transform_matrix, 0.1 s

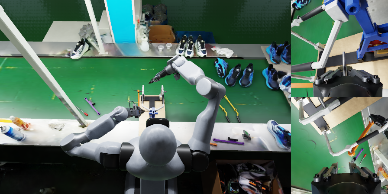R 608 29 307, 1 67 -74, -88 36 32, 29. L 431 76 144, 45 -50 -74, -86 -4 -50, 8. Camera -192 33 1330, 54 2 -84, 3 -100 -1
right matrix: -0.482 -0.876 0.012 0.608 -0.643 0.363 0.675 0.029 -0.595 0.318 -0.738 0.307; gripper: 0.029
left matrix: -0.222 -0.863 0.453 0.431 -0.863 -0.042 -0.504 0.076 0.454 -0.503 -0.735 0.144; gripper: 0.008

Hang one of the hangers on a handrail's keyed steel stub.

right matrix: -0.482 -0.876 0.013 0.608 -0.642 0.364 0.675 0.029 -0.596 0.317 -0.738 0.307
left matrix: -0.228 -0.865 0.447 0.428 -0.860 -0.036 -0.509 0.069 0.457 -0.501 -0.735 0.144; gripper: 0.000
